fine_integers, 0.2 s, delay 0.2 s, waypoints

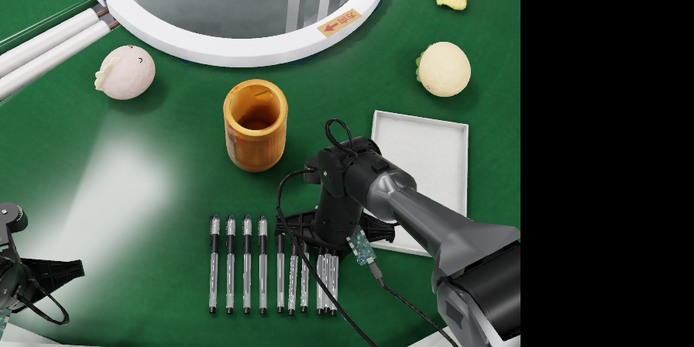R 300 -124 15, -15 1 -99, 6 100 0, 31. L 227 286 76, 23 12 -97, -29 95 5, 9. Camera 7 -9 850, 45 -1 -89, 0 -100 2
30045,-12357,1498,-876,-29862,-63,3081,22658,28634,7580,-4227,28610,1266,914

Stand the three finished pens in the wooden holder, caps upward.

30045,-12357,5498,-700,-29844,-148,2678,22544,28668,7616,-4133,28575,1266,900
